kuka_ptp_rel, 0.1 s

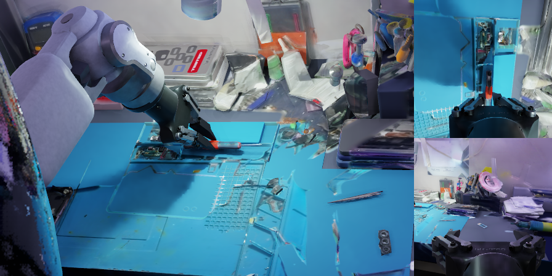R joints -105 71 31 128 13 -15 -1, 424 -217 115, 95 16 -27, 17 -99 1, 102. L joints 14 -66 4 -48 -145 -5 -70, 723 214 22, 34 -25 -91, 94 2 34, 14. Camera -114 -196 852, 67 33 -66, 24 -94 -23

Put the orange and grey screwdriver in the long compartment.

L: PTP_REL {A1 0.06, A2 -0.06, A3 0.03, A4 0.15, A5 0.01, A6 0.08, A7 0.19}
L: GRIP(7.3)
